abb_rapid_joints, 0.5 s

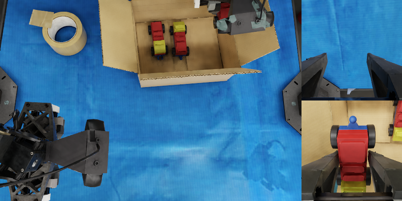R joints -28 5 5 -7 86 -122, 191 -163 184, 6 -13 -99, -8 99 -14, 31. L joints -24 -7 14 -1 84 -24, -134 183 210, -1 1 -100, -100 1 1, 42. Camera -135 11 681, 21 -2 -98, 1 -100 2
T_ROB_R: MoveAbsJ [-27.8,4.7,5.0,-6.5,85.6,-121.7], vmax, fine, tool0;
T_ROB_R: g_MoveTo 30.9;
T_ROB_L: MoveAbsJ [-24.1,-7.4,13.8,-0.8,83.6,-24.0], vmax, fine, tool0;
T_ROB_L: g_MoveTo 42.4;

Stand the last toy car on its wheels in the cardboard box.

T_ROB_R: MoveAbsJ [-25.7,15.9,10.8,-6.4,71.6,-118.3], vmax, fine, tool0;
T_ROB_R: g_MoveTo 20.4;
T_ROB_L: g_MoveTo 42.5;
